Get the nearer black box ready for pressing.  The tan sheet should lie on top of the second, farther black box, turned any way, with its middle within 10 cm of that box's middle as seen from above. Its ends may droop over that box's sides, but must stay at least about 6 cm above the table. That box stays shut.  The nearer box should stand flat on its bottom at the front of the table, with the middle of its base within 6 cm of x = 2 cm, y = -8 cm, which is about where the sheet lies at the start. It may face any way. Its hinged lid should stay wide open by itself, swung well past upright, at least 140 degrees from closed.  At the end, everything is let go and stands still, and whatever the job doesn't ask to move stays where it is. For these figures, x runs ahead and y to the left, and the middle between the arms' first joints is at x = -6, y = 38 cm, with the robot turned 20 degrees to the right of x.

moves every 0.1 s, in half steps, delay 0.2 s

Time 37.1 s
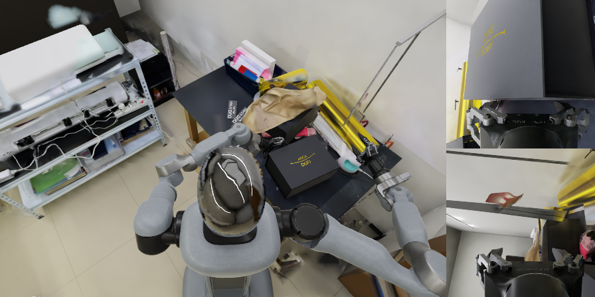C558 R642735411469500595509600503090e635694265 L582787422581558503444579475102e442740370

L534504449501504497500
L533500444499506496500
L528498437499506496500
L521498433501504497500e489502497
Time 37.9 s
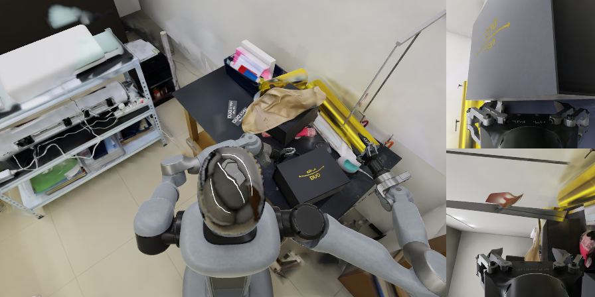C558 R642735411469500595509600503090e635694265 L591787406582557501445580478102e444741369

L519498435501506497500
L517496442
L517498440501506496500e497502499
L513498456501504496500e497496503
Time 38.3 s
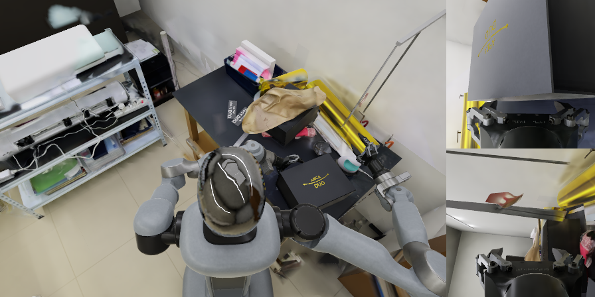C558 R642735411469500595509600503090e635694265 L594787395583555500446582480102e443742368

L507500468
L507498470
L509498468499504498500
L507498470
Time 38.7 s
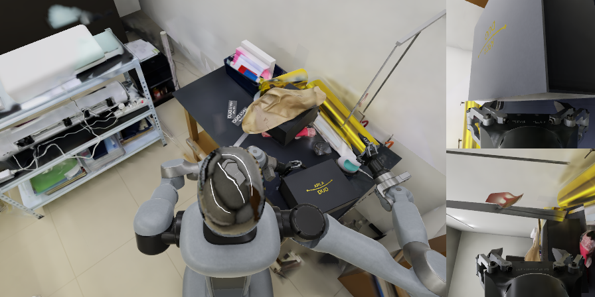C558 R642735411469500595509600503090e635694265 L596787389584554500447583480102e443743368

L509498474
L509498474
L509498476
L507498475e502494506
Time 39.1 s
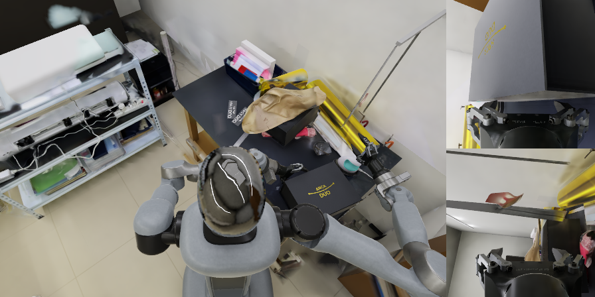C558 R642735411469500595509600503090e635694265 L597787385584554499447583481102e443743367

L505500482e500492506
L503498489
L502498493
L502500493
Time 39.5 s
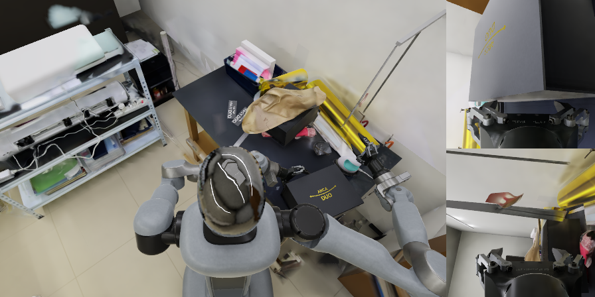C558 R642735411469500595509600503090e635694265 L597787383585553499447583481102e443743368

L503498495
L503498495
L503500495
L501500496
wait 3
L471490503500504494482
L445480505503508489482
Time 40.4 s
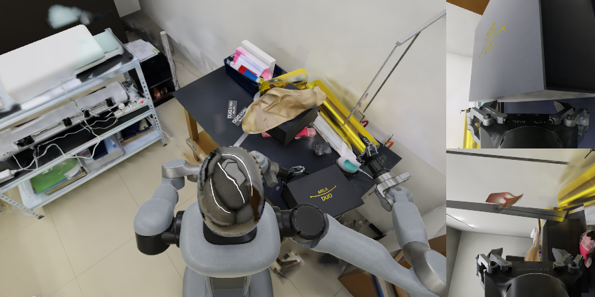C558 R642735411469500595509600503090e635694265 L598787382585553498447583481102e441743367

L427478515503506489486
L457480509502502493495
L460478498501502491481
L447474485500506487481
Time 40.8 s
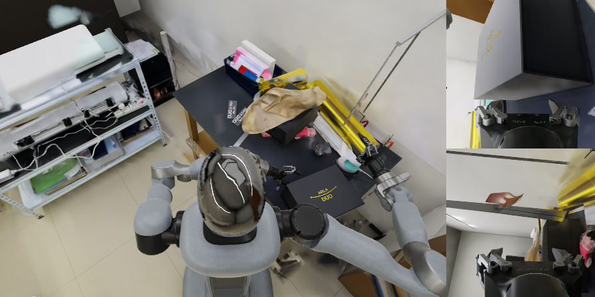C558 R642735411469500595509600503090e635694265 L588784383587548495452586484085e432742366

L429480489503506489486
L458482494502504493500
L462480487501504491482
L450476480502504487482
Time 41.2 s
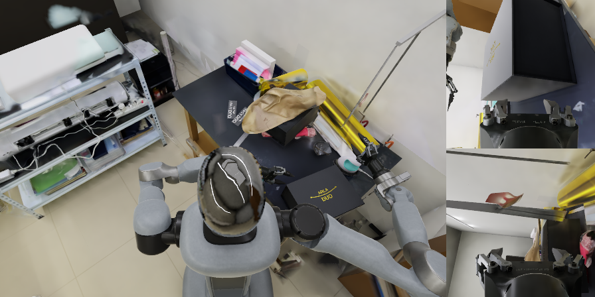C558 R642735411469500595509600503090e635694265 L576780379590542491457589487067e418741363

L432480477503504489487
L461482483502504493500
L476480470501506489484
L478478450502508485484
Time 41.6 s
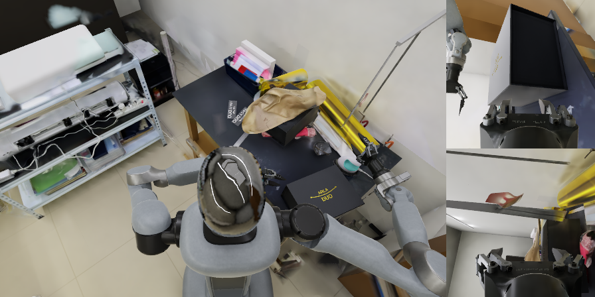C558 R642735411469500595509600503090e635694265 L567777375593536488463592489050e409741358

L472484444502508485488
L500486439502508485494
L523490438502506487500
L534492435502506487500
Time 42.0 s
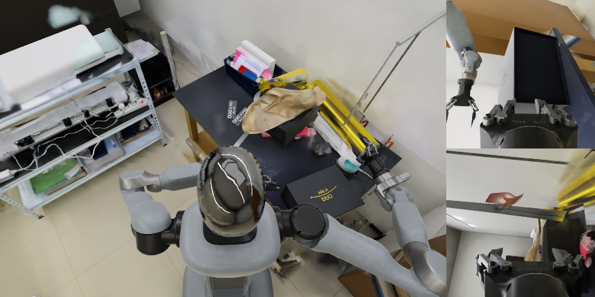C558 R642735411469500595509600503090e635694265 L563773365595526483472596492035e404742354

L522494462501504491500
L520498464500504494500e515526483
L528496456501504491500e521532481
L534494441500506487500
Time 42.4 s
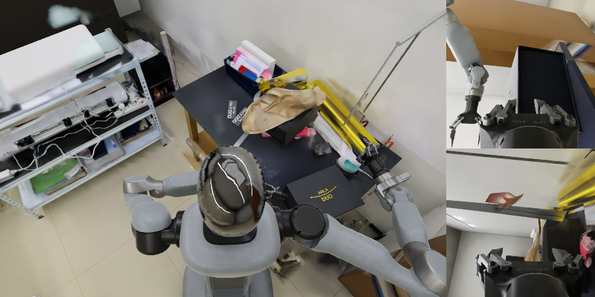C558 R642735411469500595509600503090e635694265 L569771353596519479480598495033e407747351

L522496464501502491500
L517502476501502496493
L517500476501502496493
L517498474500502494495
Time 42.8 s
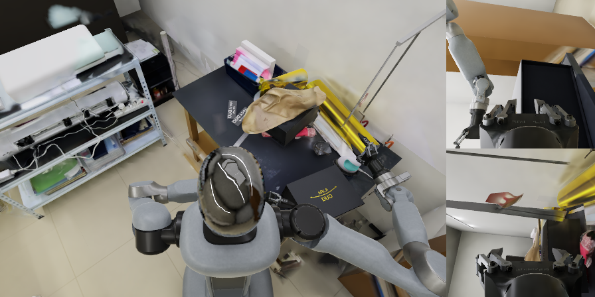C558 R642735411469500595509600503090e635694265 L574770343596512475486599496031e410752348

L513502481
L511502488501500497500
L510502491
L508502493501500497500
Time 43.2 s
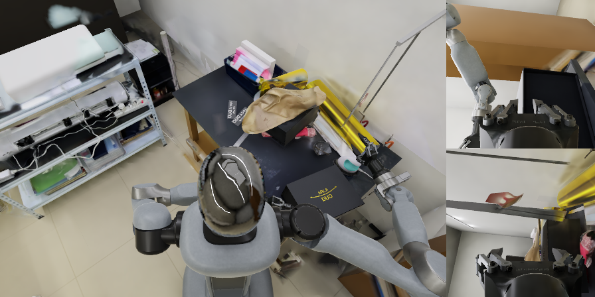C558 R642735411469500595509600503090e635694265 L577769338596509473490599496027e413754347

L508502493
L508502493501500497500
L508502493
L504504499
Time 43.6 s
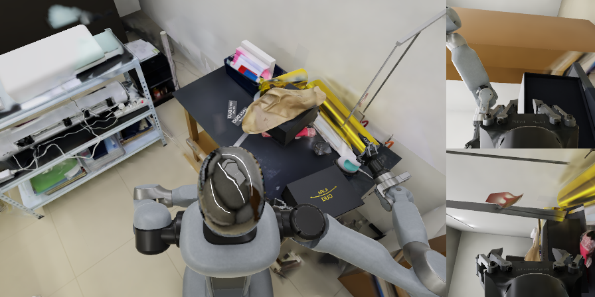C558 R642735411469500595509600503090e635694265 L578769335596507473491600497027e414755346

L501504504
L500502506
L500502506
L500502506
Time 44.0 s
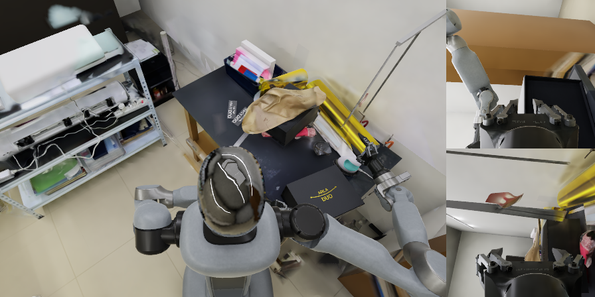C558 R642735411469500595509600503090e635694265 L579769334596507472492600497027e415755346

L499502504
L499502504
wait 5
R507500502502496499500 L511500494
R514500504502492499500 L522500489499502498500
R516504505 L519498488
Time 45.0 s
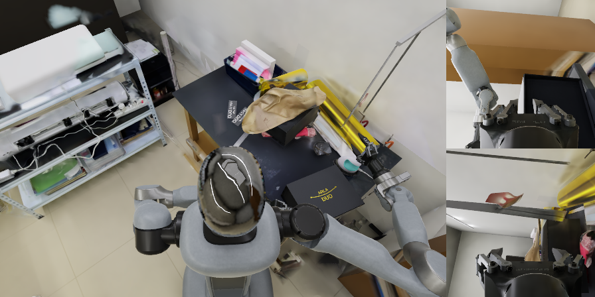C558 R642734411467499595509599504090e635694266 L579770335596508473491600497027e416756346

R518504505498496501500 L519502488
R516502505498492501500e514486531 L522502485
R516500505e513486527 L518500484
R511506501 L517502488498500501495
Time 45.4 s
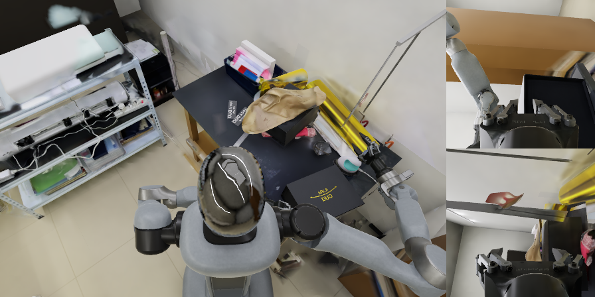C558 R644734412463499593508600505090e637694269 L584769333596506472493600497027e419757346

R506504498 L523502486499500503495
L519498486
L508500491500502500492
L501502497500502500495
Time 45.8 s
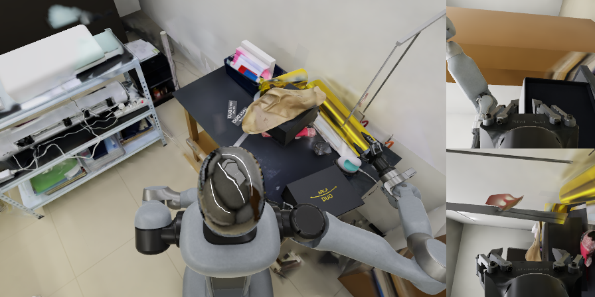C558 R645734412462499593509599504090e638693272 L587770331596507472492600497023e422758346

L501500497499500498492
L501496497499500498492
L501498496500500500492
L501498497500502500494
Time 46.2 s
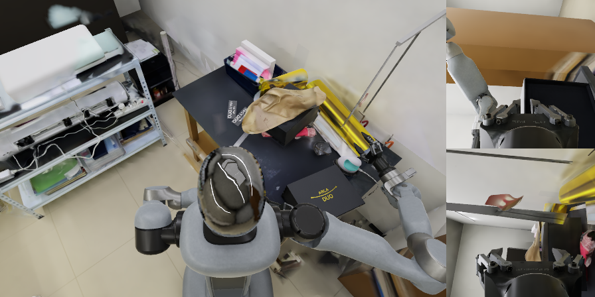C558 R646735412462500593509600504090e638693272 L588770331596507472492600497015e423759346

L501498497500502500495
L500500500500500500495
L500500500500500500495
hold
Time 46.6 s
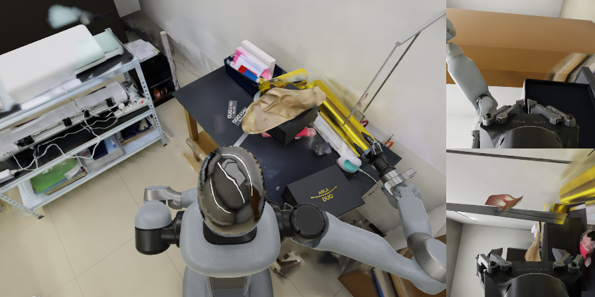C558 R646735412462500593509600504090e638693272 L588770331596507472492600497006e423759347

hold
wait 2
L500488500489500499506
L498476501476500497500
L498472501474500496500
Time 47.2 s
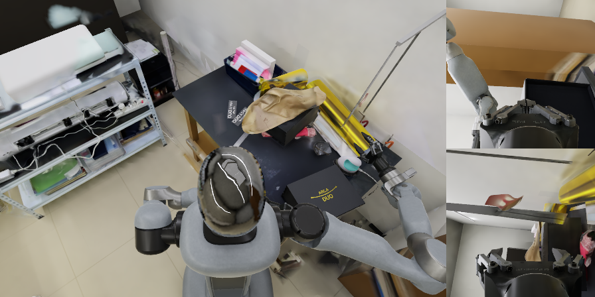C558 R646735412462500593509600504090e638693272 L588769331596506472492600495003e423759346

L499472503474500498500
L499470504474498498500
L498470507476498497500
L498470507474500496500
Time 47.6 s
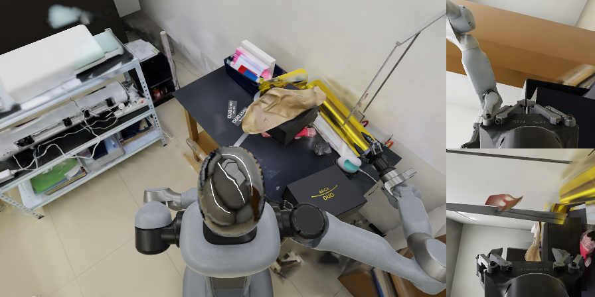C558 R646735412462500593509600504090e638693272 L587763331596499471494596474004e423760345

L497470509474500496500
L497474509474500498500
L497472509476498497500
L497472511475498495506
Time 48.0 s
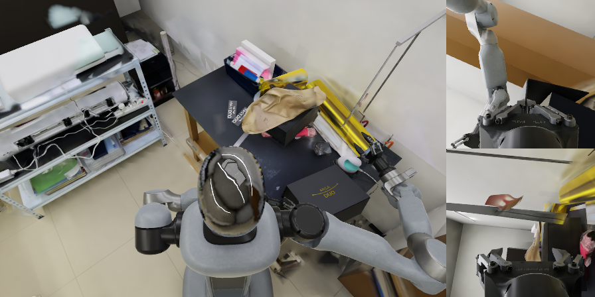C558 R646735412462500593509600504090e638693272 L587757332596491472496590457005e423761343

L495472512474498496500
L496472514477498495500
L494472514479498494500
L495472516481498493500
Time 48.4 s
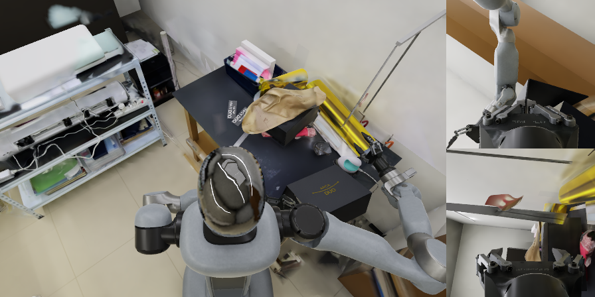C558 R646735412462500593509600504090e638693272 L586752334595483475499581441005e423762341

L495474516481498493500
L493472517481496493500
L493474519483496493500
L493474519483496493500
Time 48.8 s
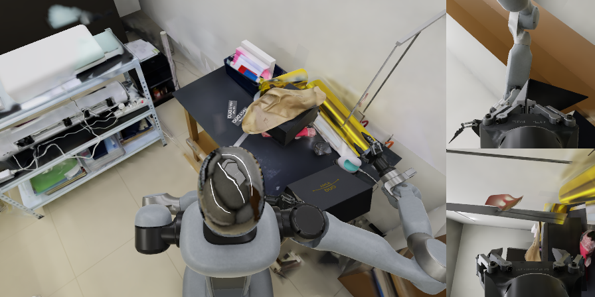C558 R646735412462500593509600504090e638693272 L585746337595476479503572431005e422763339

L494472521483496493500
L496480514488496495500
L495482516487498500500
L491478519484498501500
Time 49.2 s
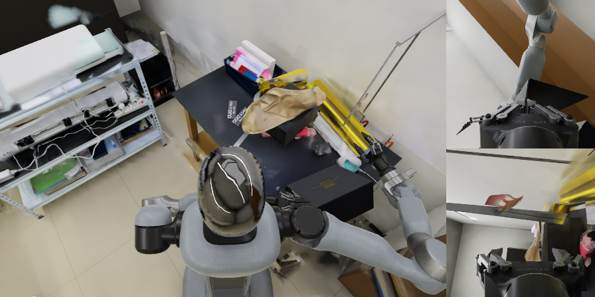C558 R646735412462500593509600504090e638693272 L584742340594470484507564424005e421764337

L491474524482496503500
L492476521482496503500
L492476521482496502500
L490478522482496502500
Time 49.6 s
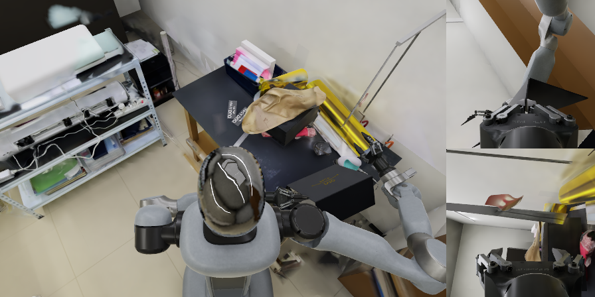C558 R646735412462500593509600504090e638693272 L582738344595470490507554416005e420763336

L490478522482496502500
L491478524482496502500
L494484514488498502500
L492486515488496502500
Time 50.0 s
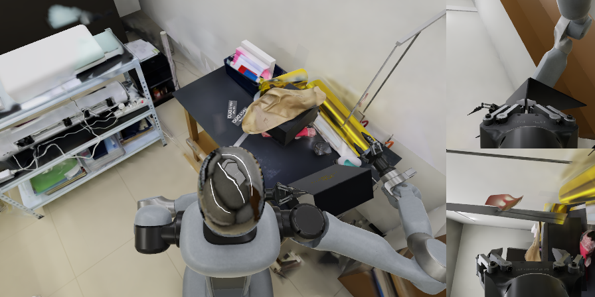C558 R646735412462500593509600504090e638693272 L581735348596471496509542410005e418763335

L491482519484496501500
L489480524482496502500
L489480526484494501500
L493486517489496499500
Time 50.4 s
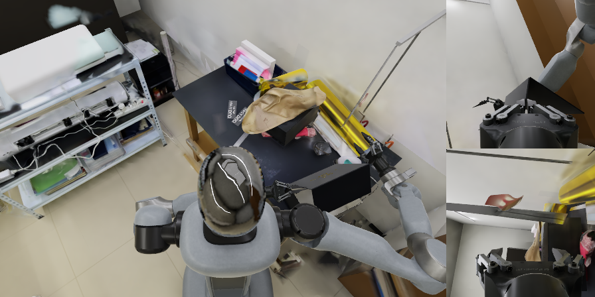C558 R646735412462500593509600504090e638693272 L579732352596472501510532406005e416763334

L493488517487496500500
L490486522484494501500
L488484527481494500500
L488484527481494500500
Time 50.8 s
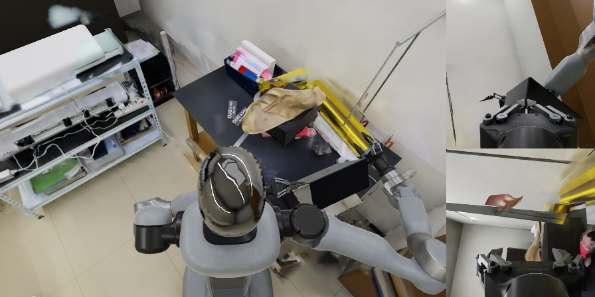C558 R646735412462500593509600504090e638693272 L578730356596473507513522403005e415763333

L493488517490496501500
L492490515490496501500
L489490524484494501500
L486488529482494502500
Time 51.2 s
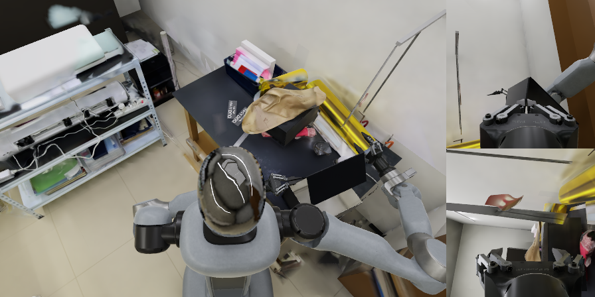C558 R646735412462500593509600504090e638693272 L576729360596475513516512402005e414764331

L487488525484494501500
L489490524484492501500
L489492524484492501500
L489492524485494500500
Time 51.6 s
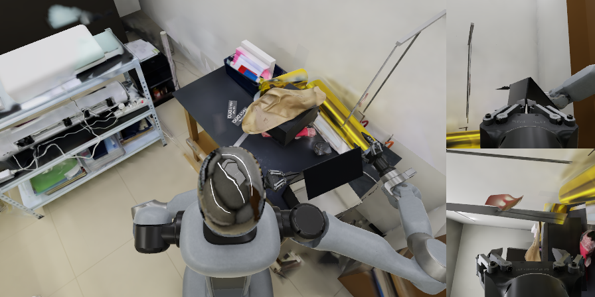C558 R646735412462500593509600504090e638693272 L574728366596479521521499402005e414764330

L490492522487494500500
L490492520490494501500
L493492513494496500500
L493492513494498500500
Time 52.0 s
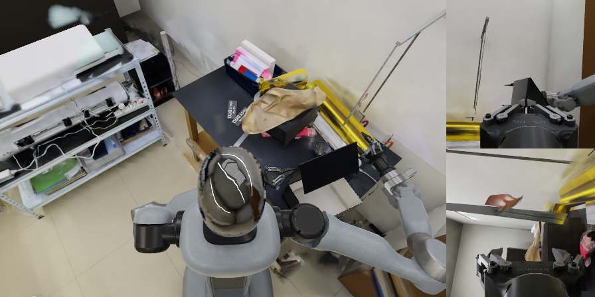C558 R646735412462500593509600504090e638693272 L572728370595483526525490404004e414765328

L494494514494500500500
L494494514494500500500
L494494514496498499500e503504495
L493494513496498499500
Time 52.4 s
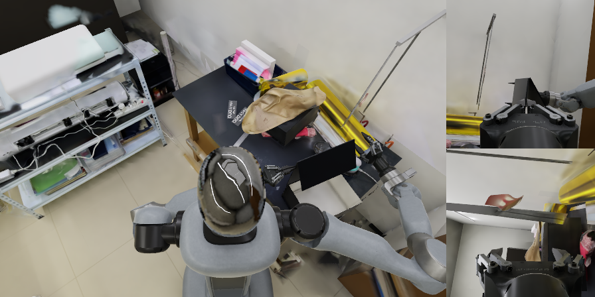C558 R646735412462500593509600504090e638693272 L571728372595484528526486404004e414765328

L495494510496500499500
L495494510496500501500
L495496510496500501500
L495494510496500499500
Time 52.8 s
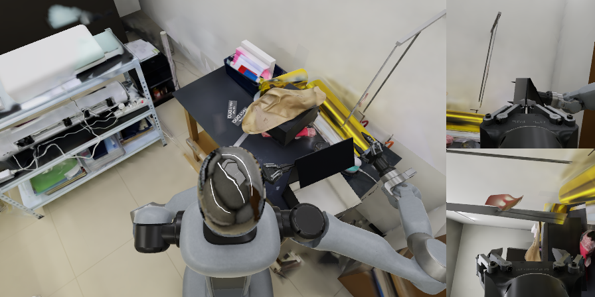C558 R646735412462500593509600504090e638693272 L570728375595486529526482405004e414765327

L495494510
L495496512496500499500
L493496513
L493496513496500501500
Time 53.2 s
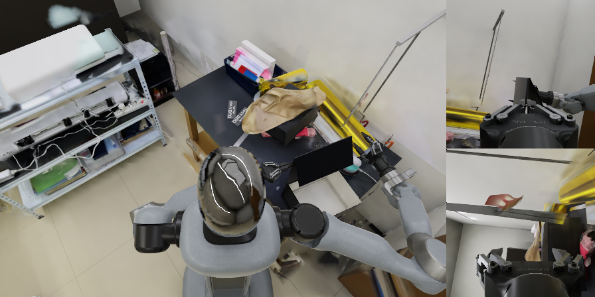C558 R646735412462500593509600504090e638693272 L569728376595487529526479406004e413765328

L495494512
L495494512496498501500
L496494508
L499494503
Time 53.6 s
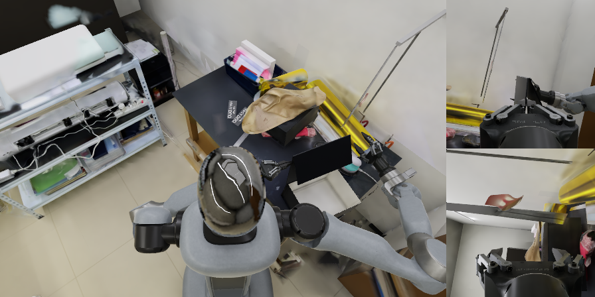C558 R646735412462500593509600504090e638693272 L568728378595489530526476406004e413764328

L500494500
L500494500
L500494500
L500494500
L498494501
L498494501
L500496500
hold
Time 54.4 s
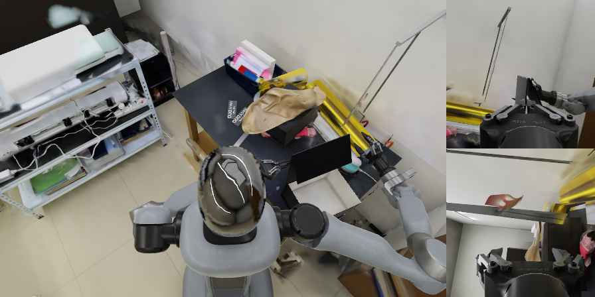C558 R646735412462500593509600504090e638693272 L568728379595489530527476407004e413765328

hold
L494510527487502500514
L488522554473502502512
L488526556478500505509
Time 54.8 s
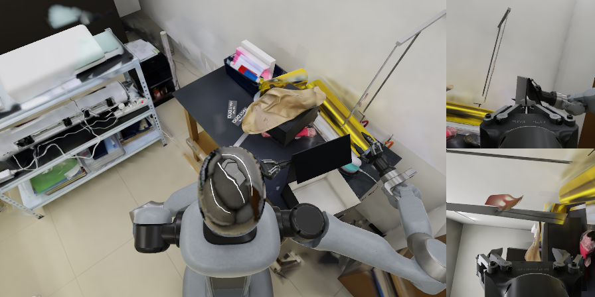C558 R646735412462500593509600504090e638693272 L568728379595489529525472407006e414764328

L493536550477500505500
L496546554468500504500
L491554559464496505500
L490558555462496506500
